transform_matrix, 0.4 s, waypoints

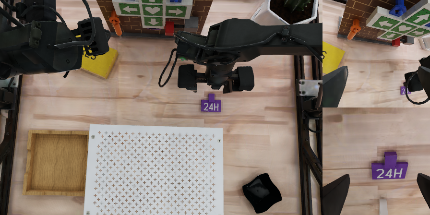R 33 -145 65, -24 -1 -97, -1 -100 1, 74. L 80 130 288, 50 -40 -77, 0 -89 46, 75. Camera -116 -12 742, 14 0 -99, 3 -100 0
right matrix: 0.970 -0.007 -0.241 0.033 -0.009 -1.000 -0.008 -0.145 -0.241 0.010 -0.970 0.065; gripper: 0.074
left matrix: 0.865 -0.003 0.502 0.080 0.229 -0.888 -0.399 0.130 0.447 0.460 -0.767 0.288; gripper: 0.075

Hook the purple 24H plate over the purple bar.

right matrix: 0.916 0.003 -0.402 0.020 0.001 -1.000 -0.006 -0.161 -0.402 0.005 -0.916 0.055; gripper: 0.075
left gripper: 0.076
